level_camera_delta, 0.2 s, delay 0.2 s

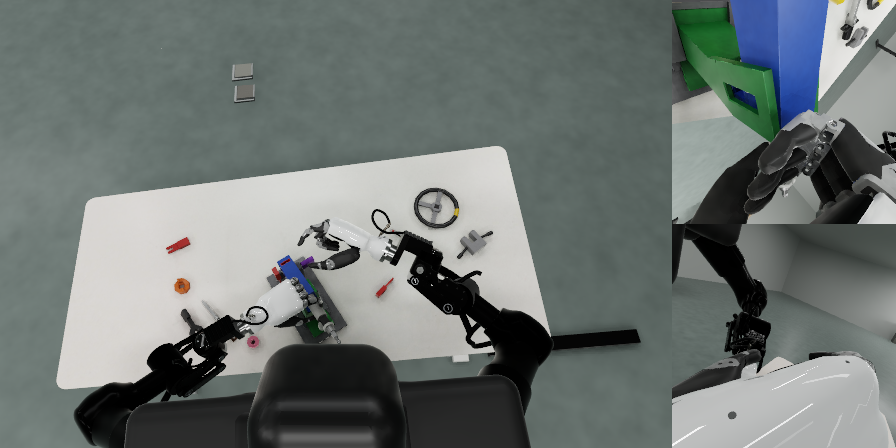R -78 891 336, -88 -5 -48, -43 -35 83, 41, tips -36 115 223, -29 171 204, -40 120 159, -60 125 150, -80 130 142. L -59 1072 263, 84 54 -8, 49 -67 56, 25, tips 36 123 223, 32 166 207, 41 123 159, 61 128 151, 82 135 145. Camera 1224, -1 91 41, 100 2 0

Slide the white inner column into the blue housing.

R500500500500500500504t500501500i500500500m500500500l500500500 L496503506500500500475i500500500
